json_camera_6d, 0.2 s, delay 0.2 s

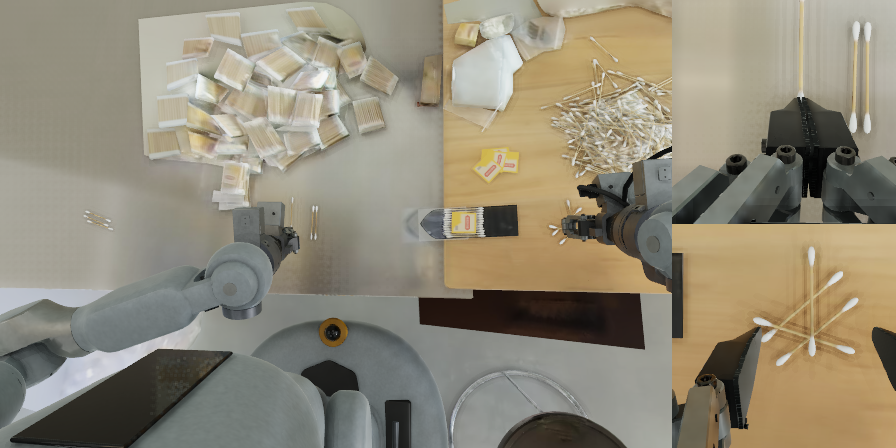R 428 -3 754, 15 -6 99, 99 -6 -15, 61. L -97 11 906, 16 -22 96, 99 -1 -16, 4. Camera 850, -17 -23 -96
{"right": {"position": [0.428, -0.003, 0.754], "rotation": [-0.064, -0.997, -0.051, 0.987, -0.056, -0.149], "gripper": 0.061}, "left": {"position": [-0.097, 0.011, 0.906], "rotation": [-0.042, -0.974, -0.221, 0.986, -0.005, -0.164], "gripper": 0.004}}

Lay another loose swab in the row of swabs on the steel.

{"right": {"position": [0.428, -0.002, 0.756], "rotation": [-0.066, -0.997, -0.047, 0.987, -0.058, -0.148], "gripper": 0.058}, "left": {"position": [-0.096, 0.011, 0.906], "rotation": [-0.044, -0.974, -0.221, 0.986, -0.007, -0.165], "gripper": 0.000}}
